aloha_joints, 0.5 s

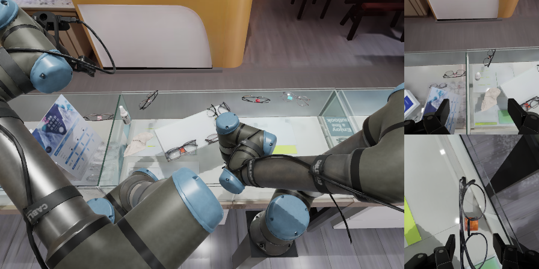R joints -33 -77 -149 -54 87 -190, 246 -167 15, -7 -19 -98, -92 39 0, 61. L joints -46 -55 -109 -85 72 42, 380 343 420, 49 -1 -87, -2 -100 0, 88. Camera -196 -28 916, 57 -1 -82, -2 -100 0
[-0.803, -0.959, -1.901, -1.489, 1.249, 0.727, 1.00, -0.575, -1.348, -2.598, -0.937, 1.523, -3.319, 0.69]

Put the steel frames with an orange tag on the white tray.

[-0.803, -0.959, -1.901, -1.489, 1.249, 0.727, 1.00, -0.575, -1.357, -2.604, -0.924, 1.523, -3.320, 0.20]
